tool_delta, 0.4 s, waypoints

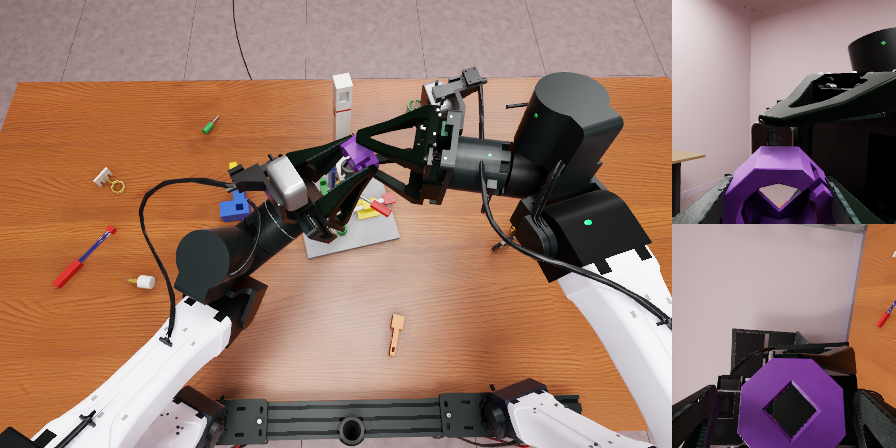R 39 373 236, -97 11 21, 13 99 8, 62. L 25 378 232, 77 -41 48, 53 0 -85, 42. Camera 795, 1 93 38, 100 -1 0

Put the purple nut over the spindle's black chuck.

R501502501499500501501 L500500500500500499458
